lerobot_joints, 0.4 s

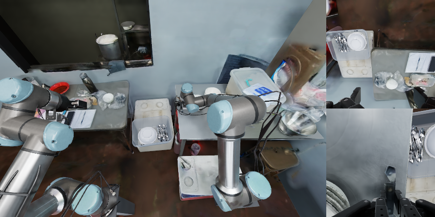R joints 101 -57 99 -147 -94 14, 653 -156 40, 27 -2 -96, 7 100 0, 18. L joints 72 -127 112 -104 -82 -16, 371 457 435, 49 -1 -87, 0 100 -2, 88. Camera -97 50 971, 62 -3 -78, -7 -100 -1
{"right_j1.pos": 100.9, "right_j2.pos": -57.1, "right_j3.pos": 99.2, "right_j4.pos": -147.3, "right_j5.pos": -94.2, "right_j6.pos": 14.3, "right_grip.pos": 21, "left_j1.pos": 72.3, "left_j2.pos": -127.3, "left_j3.pos": 112.2, "left_j4.pos": -103.5, "left_j5.pos": -82.4, "left_j6.pos": -15.9, "left_grip.pos": 100}

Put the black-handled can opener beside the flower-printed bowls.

{"right_j1.pos": 100.8, "right_j2.pos": -56.3, "right_j3.pos": 98.8, "right_j4.pos": -147.7, "right_j5.pos": -94.1, "right_j6.pos": 14.2, "right_grip.pos": 0, "left_j1.pos": 72.3, "left_j2.pos": -127.3, "left_j3.pos": 112.2, "left_j4.pos": -103.5, "left_j5.pos": -82.4, "left_j6.pos": -15.9, "left_grip.pos": 100}
